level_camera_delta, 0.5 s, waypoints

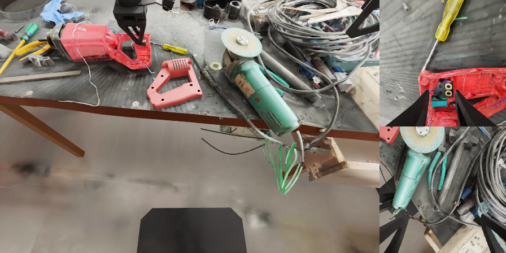R 291 147 298, -27 94 22, 64 0 77, 99. L -140 286 458, -2 100 5, 7 5 -100, 35. Base. Camera 329, 1 87 50, 100 -1 0

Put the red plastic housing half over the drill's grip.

R500500500500500500500 L519456491502492497501 B500500500
